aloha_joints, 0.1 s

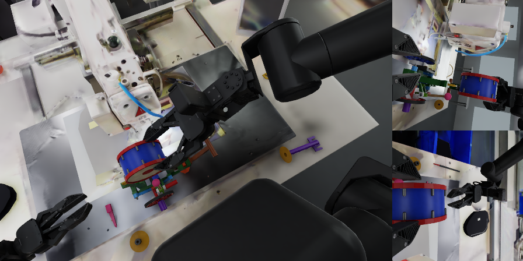R joints 34 -129 -33 -138 -90 1 17, 317 34 279, 2 83 -56, 100 -1 3, 62. L joints -75 82 -128 -92 79 -47 -61, 328 261 138, 21 -97 -8, -96 -22 14, 29. Camera 137 14 757, 35 -19 -92, -47 -88 0
[-1.303, 1.437, -2.227, -1.614, 1.384, -0.828, -1.062, 0.27, 0.585, -2.253, -0.567, -2.410, -1.574, 0.022, 0.302, 0.57]

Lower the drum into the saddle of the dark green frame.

[-1.303, 1.437, -2.227, -1.614, 1.384, -0.828, -1.062, 0.28, 0.619, -2.250, -0.577, -2.410, -1.551, 0.022, 0.289, 0.19]
